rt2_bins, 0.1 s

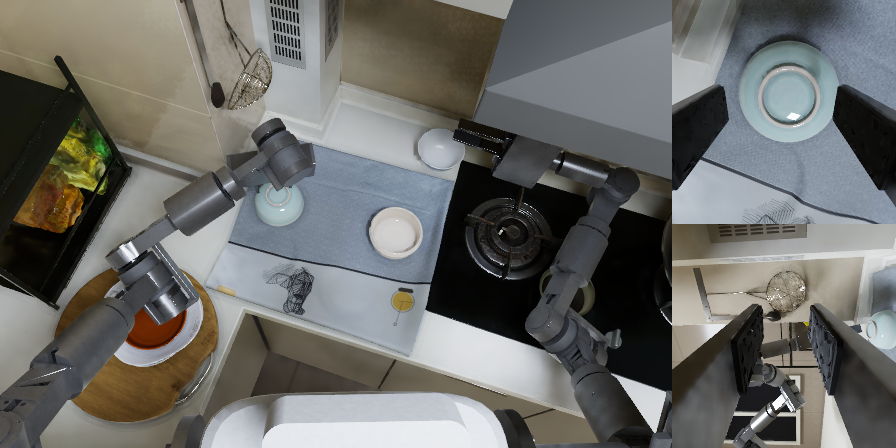R 624 -245 287, 35 94 4, -2 5 -100, 28. L 607 133 107, 20 6 -98, 17 -98 -2, 64. Camera 12 32 1244, 40 -3 -92, -2 -100 2

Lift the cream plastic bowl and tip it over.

0 128 128 128 128 128 128 179 128 128 127 128 128 128 82
